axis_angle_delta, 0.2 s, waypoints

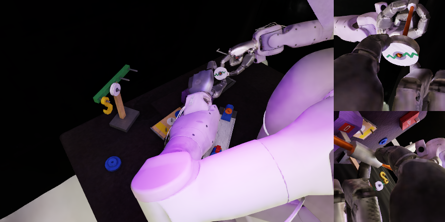R 410 -97 194, -16 62 -77, -97 -24 1, 14, tips -52 -84 193, -47 -103 193, -28 -77 100, -9 -79 93, 10 -87 83. L 386 11 251, 15 -90 -41, 90 -4 43, 43, tips -53 71 198, -54 127 200, -23 75 103, -3 77 97, 16 85 87. Camera 59 525 703, 52 -42 -75, -63 -78 -1

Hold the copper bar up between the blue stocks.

right gripper: 0.0; thumb: 0.0 0.0 0.0
left position: 0.0 -0.3 -0.2; rotation: 0.09 0.93 0.35 0.2; gripper: 0.0; thumb: 0.0 0.0 0.0; index: 0.0 0.0 0.0
